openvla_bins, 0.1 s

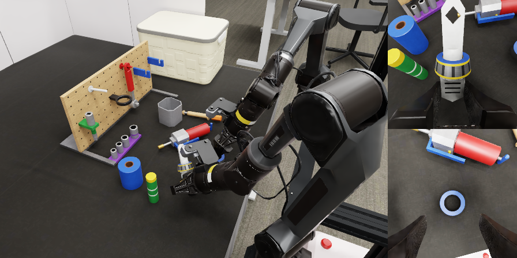R 89 44 830, -31 57 76, 60 -50 62, 75. L -12 135 733, -48 23 85, 83 -19 52, 30. Camera 639, 1 -77 -64

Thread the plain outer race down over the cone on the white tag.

126 129 130 127 129 129 194 128 128 128 128 128 128 0
